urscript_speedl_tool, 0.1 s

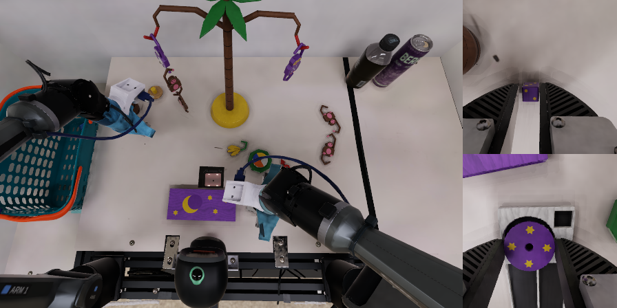R 81 561 30, 1 100 0, 19 0 98, 49. L -264 563 237, 8 98 16, 90 0 -44, 19. Camera 583, -1 96 28, 100 1 0

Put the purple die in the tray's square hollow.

speedl(in_tool([0.000, 0.000, 0.000, 0.00, 0.00, 0.00]), a=5) # right
rq_move(134) # right
speedl(in_tool([0.000, 0.000, 0.000, 0.00, 0.00, 0.00]), a=5) # left
rq_move(225) # left
